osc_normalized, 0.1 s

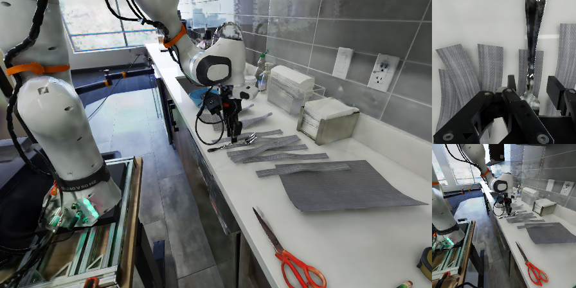R 474 135 48, 0 0 -100, -7 100 0, 42. Camera 275 -537 475, 16 82 -55, 97 -22 -4

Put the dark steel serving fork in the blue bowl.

[0.000, -0.001, -0.021, 0.000, 0.000, 0.000, 0.04]
